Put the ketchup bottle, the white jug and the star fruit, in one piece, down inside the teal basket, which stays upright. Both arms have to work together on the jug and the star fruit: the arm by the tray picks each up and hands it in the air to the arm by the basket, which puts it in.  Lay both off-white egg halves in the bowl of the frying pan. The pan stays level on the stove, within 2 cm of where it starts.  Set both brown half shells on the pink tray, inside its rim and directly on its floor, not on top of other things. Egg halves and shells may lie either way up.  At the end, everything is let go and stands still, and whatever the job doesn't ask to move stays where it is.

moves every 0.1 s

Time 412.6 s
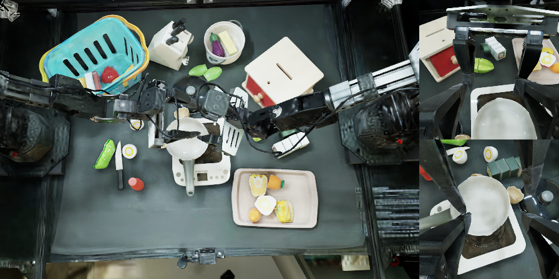C575 R491703314427567517524502597062 L492694312594534500499501400061

R504504505498505498500 L492503495501501505500
R507507511496511496500 L485505489501502510500
R513512520492521492500 L472508479502504518500
R516515526489527489500 L462510469502507524500
R516515528486531488500 L461510465501509525500
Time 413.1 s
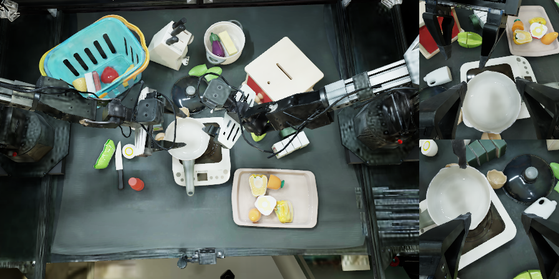C575 R497710321442577527548505588062 L481700305582557496493502400061

R509508517490521492500 L471505475501505519500
R509508517488522492500 L471503476504505520500
R510509518485524491500 L467504475508509525500
R513512523483529489500 L463505470507511529500
R510510521483526490500 L464504469506510530500
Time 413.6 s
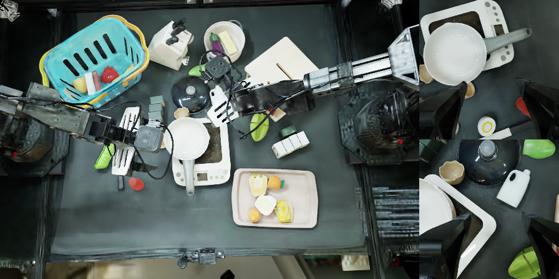C575 R504716331468591528578508561062 L465706293552585492481502402061

R508508516485521492500 L466505471507510530500
R504503510488515496500 L469505473508510529500
R501501506491511498500 L472504476508509527500
R497498502495506499500 L478502480507507522500
R495496501 L483501484506507519500
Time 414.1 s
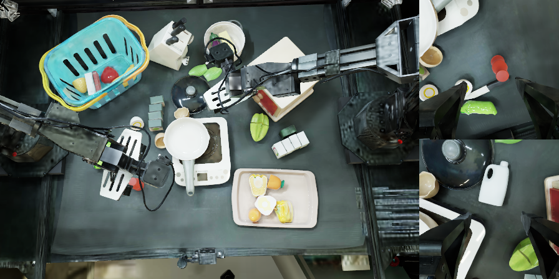C575 R507720336482596520590508544062 L451710283510599497468500405061

R494495499 L490499488504505513500
R495495500 L493498490503504509500
R494494500 L498496493501502504500
R494494500 L501496495
R496495500 L504496497
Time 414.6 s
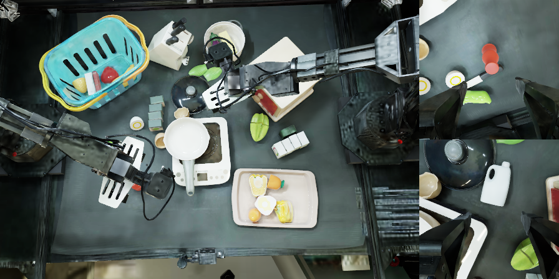C575 R507719336481596520590509544062 L448711281498600500465499406061

R497496500 L504496497
R498498500 L504495497
L504495497
L502497498
L501498498
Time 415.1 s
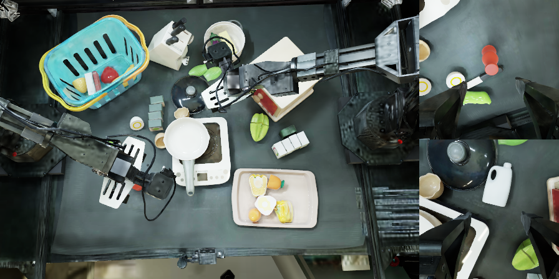C575 R506719336481596520590509543062 L449710280499600499465499407061

L501499498
hold
hold
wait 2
R500508501501501501500 L499508500
R499516501501503501500 L498516500
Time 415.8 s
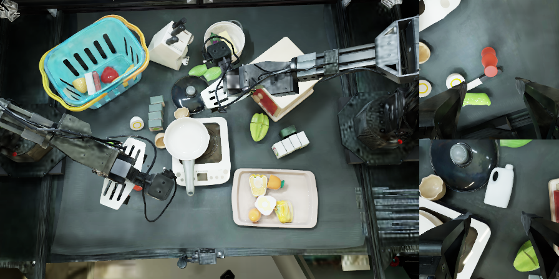C575 R505719336479596520590511543062 L450710280500600499464499407061

R500523502 L497523501
R502529503 L495527502
R502530503 L495527502
R502529504 L495527502
R503526505 L495524502
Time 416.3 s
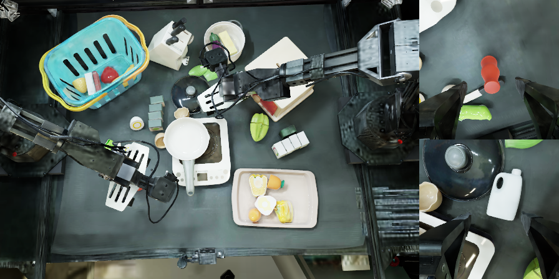C575 R503728337478595521590511542062 L450720279501600499464499407061

R504523505 L495522502
R504518504 L494517503
R505516503 L494514503
R506511502 L494510503
R506508501 L494507503
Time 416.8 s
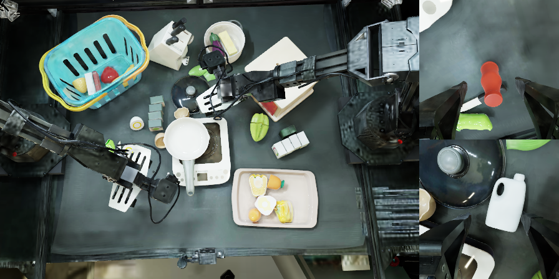C575 R502732338478595521590511542062 L450724279501600499464499407061

R506507501 L494505503
R507507501 L494504503
R506506501 L494504503
R507506501 L494504503
R506505500 L496503502
R504503500 L498502501
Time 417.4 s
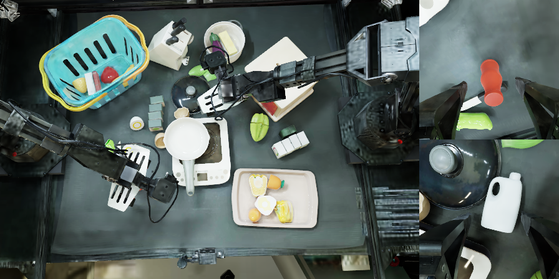C575 R503734338480596521590510542062 L449725280500600499464499407061

hold
hold
hold
hold
R499501500500500500460 L500500500500500500460
R500502500500500500460 L500500500500500500460
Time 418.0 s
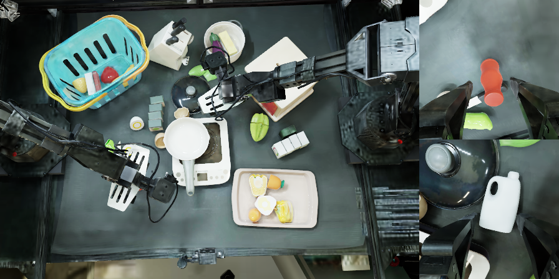C575 R504734338480596521591510541045 L449726280499600499464499407038

R500501500500499500460 L500500500500500500460
R499500500500500500460 L500500500501500500472
R499500500500500500460 L500500500500500500474
R500500500500500500460 L500499500500500499474
L500500500500500500474
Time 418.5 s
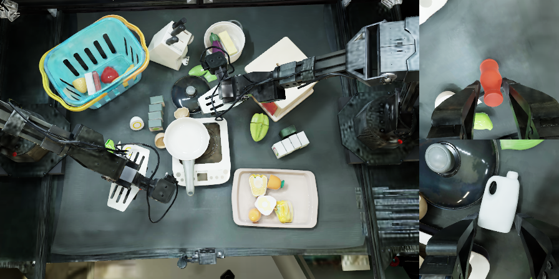C575 R503734338480596521591510541042 L449726280499600499464499407027

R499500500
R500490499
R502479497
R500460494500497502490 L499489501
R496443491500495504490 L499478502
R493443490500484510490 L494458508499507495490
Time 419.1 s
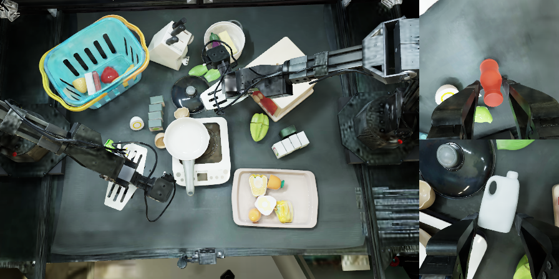C575 R505723337479596520588510546042 L447722281498600500463499407027

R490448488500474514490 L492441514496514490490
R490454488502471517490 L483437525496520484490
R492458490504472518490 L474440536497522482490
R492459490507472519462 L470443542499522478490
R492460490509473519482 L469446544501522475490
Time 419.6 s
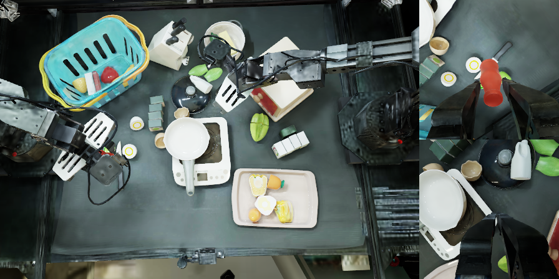C575 R502706332452587509554521582000 L437695292524597493434511425027

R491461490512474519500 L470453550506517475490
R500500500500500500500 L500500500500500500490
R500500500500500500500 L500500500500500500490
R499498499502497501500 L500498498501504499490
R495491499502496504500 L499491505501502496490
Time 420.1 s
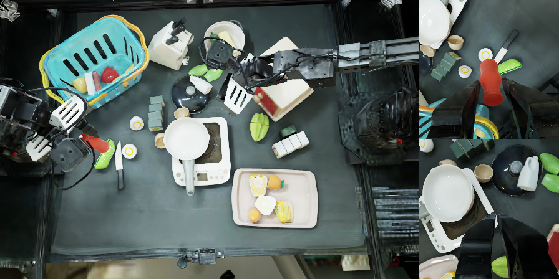C575 R501702330445583507541520589000 L432688298535593493429521433027

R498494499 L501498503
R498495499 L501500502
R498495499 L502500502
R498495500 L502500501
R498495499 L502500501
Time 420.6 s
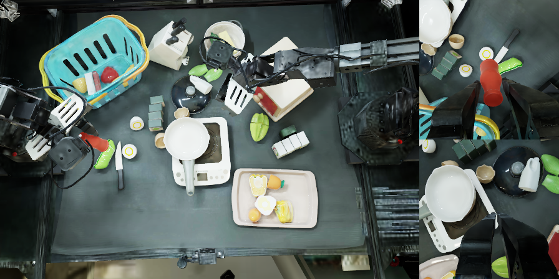C575 R501702330444583506541520589000 L432688298535593493429522433027

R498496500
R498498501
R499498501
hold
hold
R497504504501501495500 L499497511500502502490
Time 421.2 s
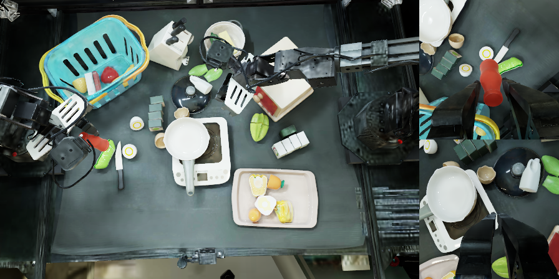C575 R501701330444583506540520589000 L432689299534594493428521434027

R495508508503502490500 L498496523501503504490
R493519514506504480540 L496492545502503508490
R490524517509506473540 L494490559503504511490
R489527519513508471535 L493488570503504513490
R489525518516508472515 L492488573503505515490
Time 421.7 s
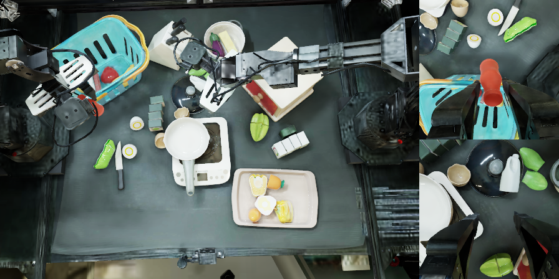C575 R497709338474594522552495585044 L428686323519598496420513442027

R491520515516508477500 L491492571503506515490
R493516513515508482500 L492496569503506515490
R495511510512506488500 L494511553503504511490
R496508507510505491500 L495524537502502507490
R498503503506503495500 L498525518501502503490
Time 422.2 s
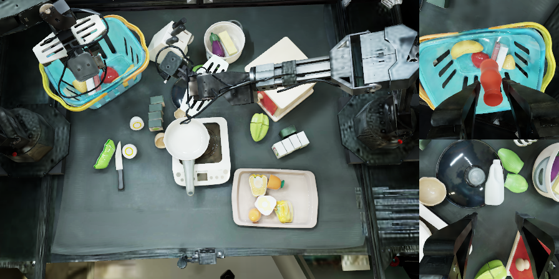C575 R494715343497592540556468576046 L425689348501600499415500448027

R498500500503501498500 L498524507
L498516500
L497509498
L496504497
L496503497
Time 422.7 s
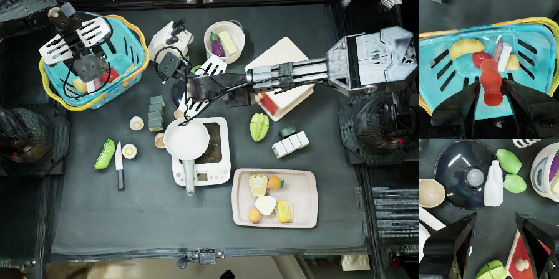C575 R494715343498591541556467576046 L425694349501600499414500449027

L497503497
L497503497
L498501498
L499500498
hold
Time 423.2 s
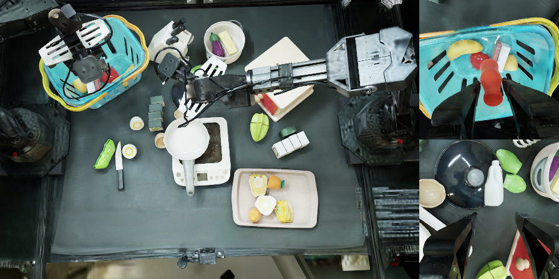C575 R494715343498591542556466575046 L424694349500600498414499449027

hold
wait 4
R500508503503501499500 L500510499
R501517505505503498500 L499520498
R501523508504502498500 L500530498501499500490
R500524510 L501537498
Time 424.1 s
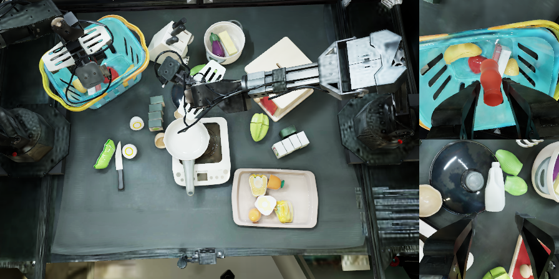C575 R493720344500589546558463573046 L424701348501600499415500448027

R502523512 L501539499
R504522512 L501538499
R506518512 L501536499
R506514510 L501534499
R506510507 L500529499
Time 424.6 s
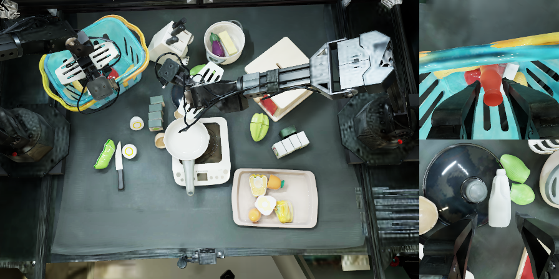C575 R493727347499589546557463573046 L424717348501600499415500448027

R505507505 L500524500
R505504504 L500518499
R505503503 L500514499
R506503504 L500508499500500501514
R506504504 L500504499500500501513
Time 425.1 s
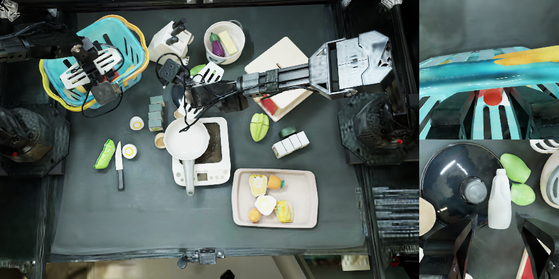C575 R493728347500589546557462573046 L424723348500600499415500448032

R504502504 L500502499500500501511
R502501502 L500502499
R502501501 L500502499
L500502499
hold
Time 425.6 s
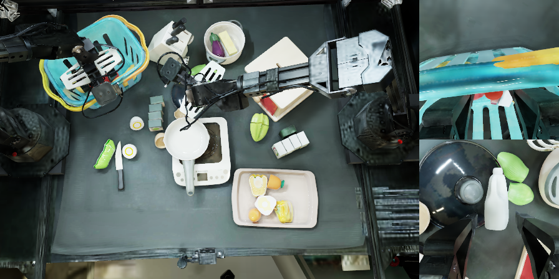C575 R494728348501589546557462572046 L424723348500600499415499448038

hold
hold
hold
R500500499500500500460
R500500499500500500460
R500500499500500500469 L500488500
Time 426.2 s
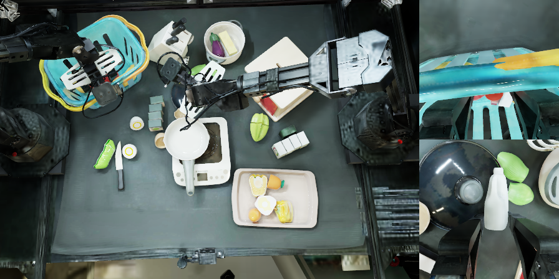C575 R494728348501589546557462572027 L424723347499600499415499448038

R500500500500500500474 L499476500
R500500499500500500474 L502457501
R500500500500500500474 L504445503
L509447501502497494500
L514454498504494489500
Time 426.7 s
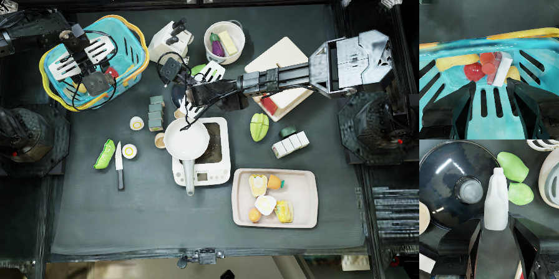C575 R494728348501589546557462572027 L424707347501600499416500446038

R501490500 L530459491505487480500
R502479499 L543460485505483472500
R503462495498498501490 L555460481501481468523
R503448490497496503490 L559461478498481467523
R502454485489489508490 L560462477492479469512
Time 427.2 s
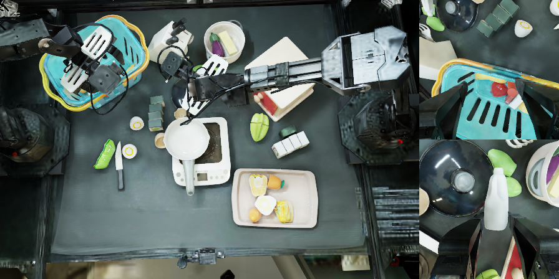C575 R496718346500590543555464576027 L443692340537592508442530424060

R502465481482482512490 L561461477488479470500
R501474481480479516490 L560461478484479471500
R501477485481480519490 L559462478481479473500
R500474483484480523490 L557462478479480475500
R500469481487480526490 L556462479478481477500
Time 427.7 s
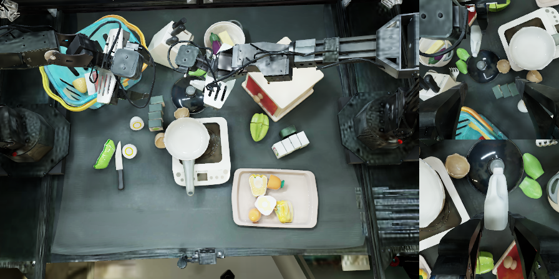C575 R498707338469594512529497596027 L468680330568573505484521404061

R500462479492482529490 L548466483480485481500
R500459479497484531490 L540470486483488484500
R500459481501487530490 L529476491488491488500
R499460484504489529490 L523480493491494491500
R500467487505493525490 L514483497496497494500
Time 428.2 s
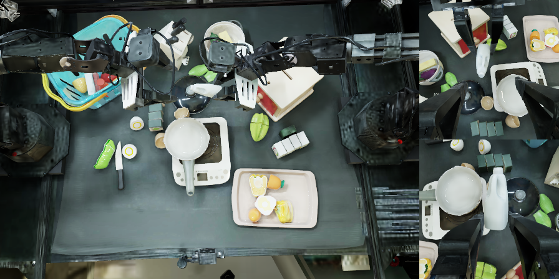C575 R499690329431573498501504600027 L481673325579562502502501400061

R500472491506496521490 L509487500499499496500
R499480493505498515490 L506488501500500496500
R498486493504498510490 L505488502501500496500
R498493495501499505490 L504488503501500497500
R498498496 L504489503502500497500
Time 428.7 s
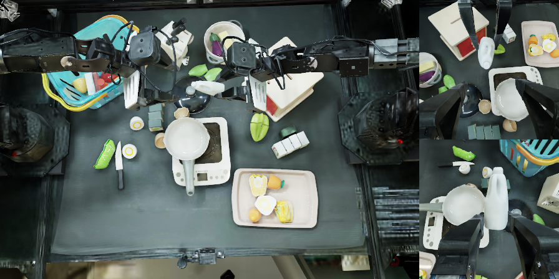C575 R499683328419559499497498600027 L482671325580560502503499400061

R498500497 L503491502502500497500
R498500498 L502495501
R498500498 L501496501
R498500498 L500498500
R498501498 L500498500
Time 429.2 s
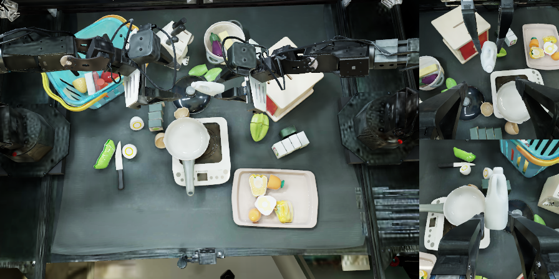C575 R499683327419559499497499600027 L483670326581559502503500400061

hold
hold
hold
hold
hold
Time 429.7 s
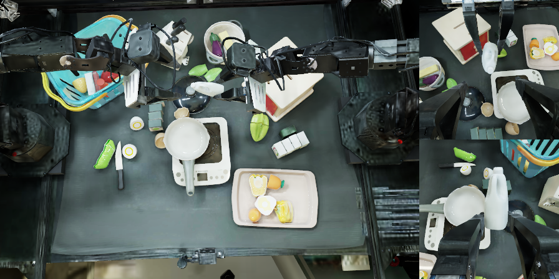C575 R499683327419559499497499600027 L483670326581559503503501400061

hold
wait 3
L504502500504503500500
L508504500508506501500
L514507499509507501500
L518510499509507500500
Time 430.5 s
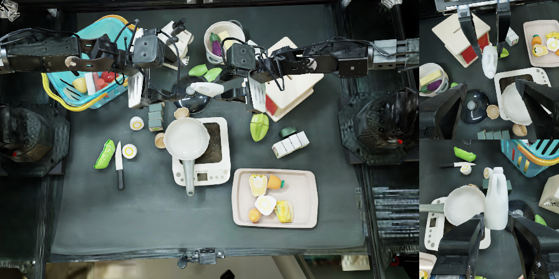C575 R499683327419559498497499600027 L485671325581559502496509401061

L523515499506504500500
L526519499
L525519500
L523518500
L518513500
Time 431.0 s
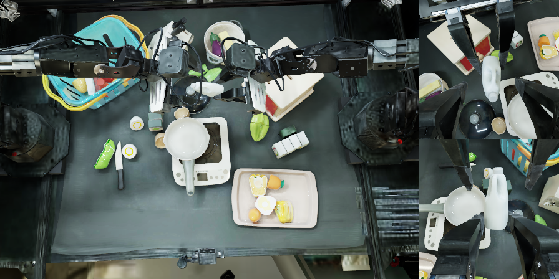C575 R499683327419559498497499600027 L495678326581559503494513401061

L514510500
L508506500
L504503500
L502501500500501500460
L502501500500501500460
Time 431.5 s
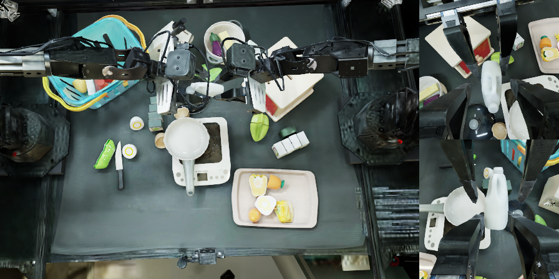C575 R499683327419559498497499600027 L497679325581559502493513401037

L501502501500500501460
L501501501500499501473
L501501501500500500476
L500501501500500500476
L500501500500500500476
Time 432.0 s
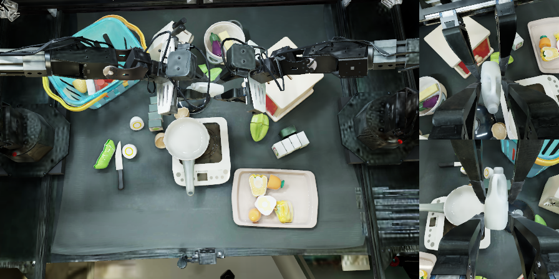C575 R499683327419559498497498600027 L498679325581559502493513401025

L500501501
L500501500
R500499500500500501536
R500499500500500501535
R500500500500500500529
R501501500500500499509
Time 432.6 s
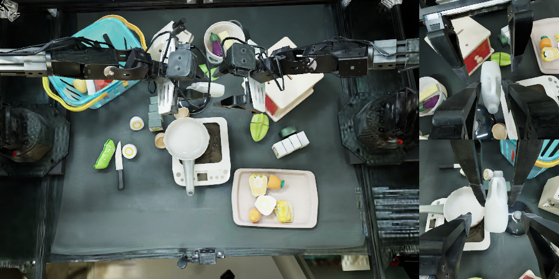C575 R499683327419558499497498600061 L498679326581559502493513401025

R511495499
R520489499
R529490498496503499500 L490495501
R534498497491506496500 L480489503
R530508497483512491500 L460489514503499503490
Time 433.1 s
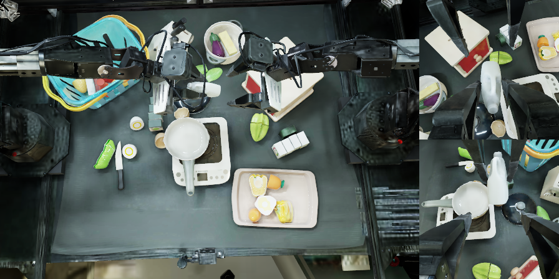C575 R507679325420560497502507600061 L494677325581559502493513401025

R524515497477517488500 L446494527506498506490
R520522496476520485500 L439507540508496512490
R518524496477521483500 L439519547508493516490
R515525495479521482500 L440527549508492519490
R513525493480522481500 L440529550507491521490
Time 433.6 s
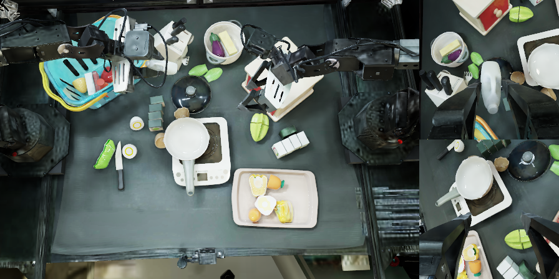C575 R516688324436577496541538583061 L469681342567573514497522403025

R512524493483524481500 L440529549506490523490
R512525493486524481500 L440529549505489524490
R512526494489525480500 L441529547503489525490
R512526494491526480500 L442528546501488525490
R513527494495527480500 L450525539499490523490
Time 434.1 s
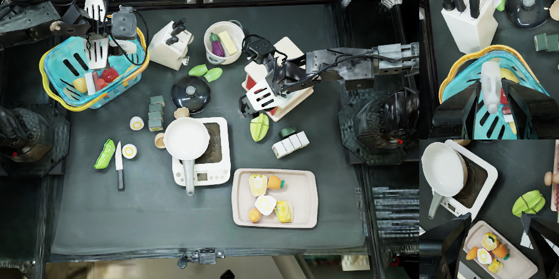C575 R522699320461592500581535546061 L444693361535590526504526404025

R513528495498528480500 L458520534498491520490
R513529495502528480500 L471512525499494514490
R513529496505528481500 L479509518499496510490
R513526496508527483500 L489504511499498506490
R512524498511526485500 L495501506500499503490
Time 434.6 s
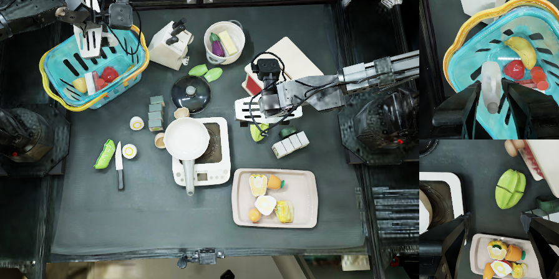C575 R527711317490598515600509502061 L433698369517595525506525403025

R511520499512521489500 L498500504
R509517500512517491500 L499499503
R506511501509512494500 L499500502
R505507501507508495500 L499500502
R503503502505503497500 L499500502
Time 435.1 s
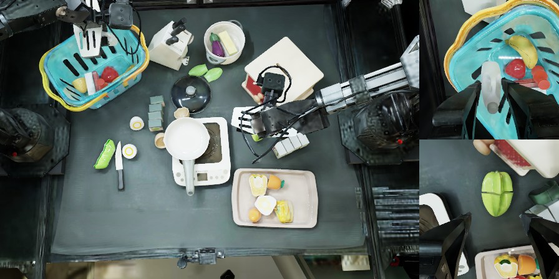C575 R530718316505596527598501479061 L433698369516595526506525403025

R503501503503501498500
R502500503
R502500503
R502500503
R502500503
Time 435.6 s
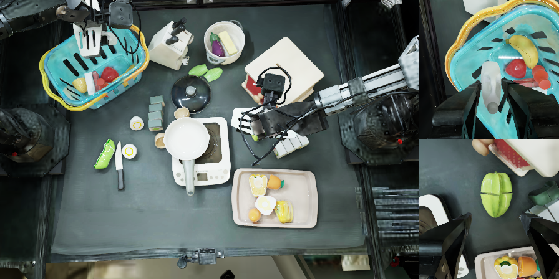C575 R530718316506596528598501479061 L433698370516595526506525403025

R502500502
R502500502
hold
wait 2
R502507504500502500500 L501509501500494500490
R504513508500505500500 L501519503500489500490
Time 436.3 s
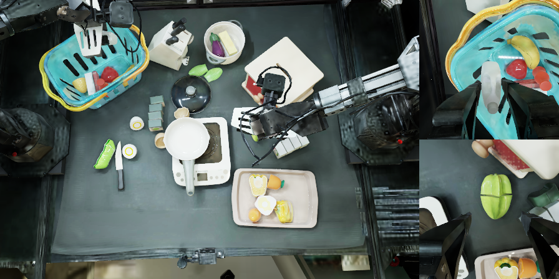C575 R530719317506596529598501478061 L433699371515595527511525404025

R505520510500505499500 L502529502500487500490
R506523511 L500538499499488501490
R505524510 L500541497499494501490
R505525509 L499542496
R505523508 L499541495
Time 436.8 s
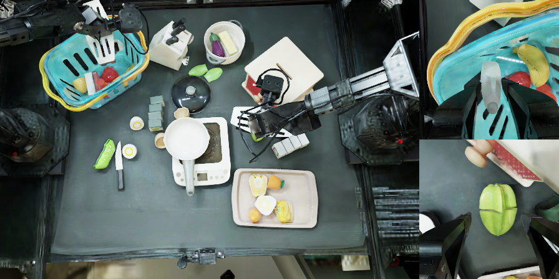C575 R531728320507595529597500475061 L433713373512595529524525406025

R505520507 L498539494
R505515506 L498533494
R505512505 L498529494
R504507504 L497522494
R505504503 L497517494
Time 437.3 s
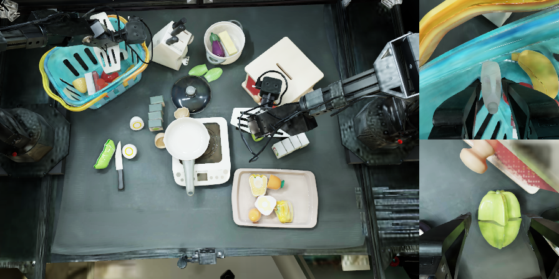C575 R531733322507595529597500476061 L434724373512595529524526406025

R505502502500501499460 L497511494499500501514
R504501502500501500460 L497507494499500501513
R504501502500501500460 L497505494499500501510
R504500502500500500460 L497505494
R504500502500500499460 L497493491
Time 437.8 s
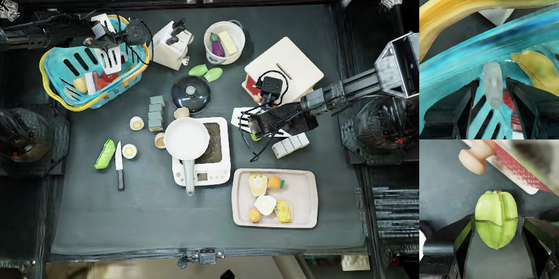C575 R531733322506595529597501476046 L433726373511595529524525406036

R503500502500500499460 L495482488
R501490499 L500463488500496495500
R498479496 L505450489502492489500
R490467494497494503490 L513443494503485480500
R480459493494487507490 L519441497503479474500
